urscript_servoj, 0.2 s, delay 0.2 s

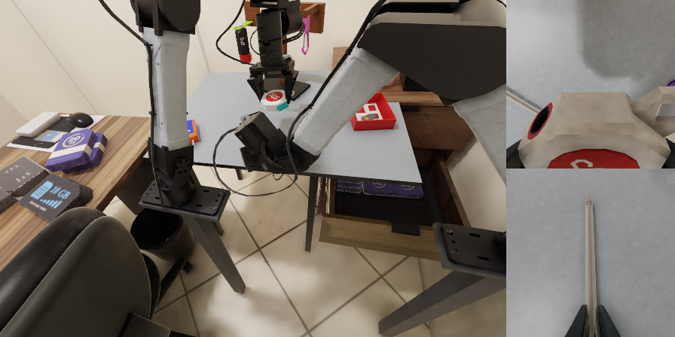R joints 78 133 70 24 32 24, 200 193 3, 66 53 -52, 62 -78 -1, 7. L joints -25 114 94 -79 8 -21, 299 149 106, -20 -6 -98, -5 -100 7, 72. Camera -241 4 438, 62 29 -73, 28 -95 -14
servoj([1.3619, 2.3147, 1.2201, 0.4239, 0.5669, 0.4110]) # right
rq_move(238) # right
servoj([-0.4292, 1.9892, 1.6321, -1.3740, 0.1371, -0.3607]) # left
rq_move(68) # left

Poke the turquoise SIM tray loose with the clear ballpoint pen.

servoj([1.3534, 2.3336, 1.2512, 0.3969, 0.5823, 0.4108]) # right
rq_move(255) # right
servoj([-0.4304, 1.9895, 1.6330, -1.3740, 0.1371, -0.3610]) # left
rq_move(176) # left
